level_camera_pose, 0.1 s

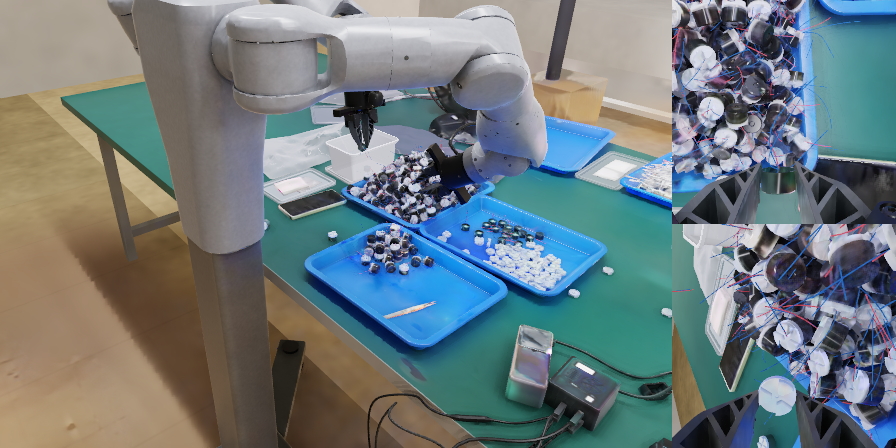R 183 539 1070, -62 60 51, 57 79 -22, 18. L 61 494 1203, 12 98 -15, -77 -1 -63, 18. Camera 651, 0 51 86, 100 0 0
R546635517438560551557579478018 L515623551512598485423499437018

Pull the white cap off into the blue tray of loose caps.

R548636517441567546565573477000 L515624554511598486423499436000
